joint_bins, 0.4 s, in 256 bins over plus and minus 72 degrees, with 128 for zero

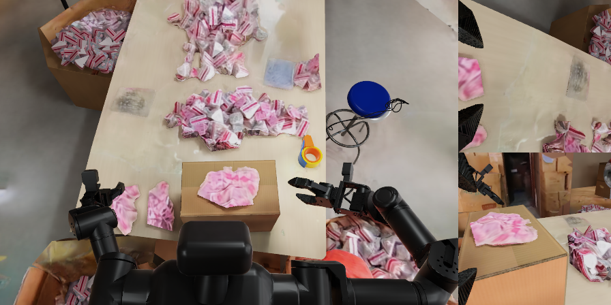R joints -11 -87 33 -101 -139 48 13, 369 -242 402, 31 83 -47, -17 -44 -88, 94. L joints 5 8 26 -117 -13 66 -33, 430 449 235, 67 7 -74, 11 -99 0, 75. Camera -37 -33 1547, 43 0 -90, 2 -100 1

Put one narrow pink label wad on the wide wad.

128 128 128 128 128 128 128 254 105 122 126 176 130 109 154 131
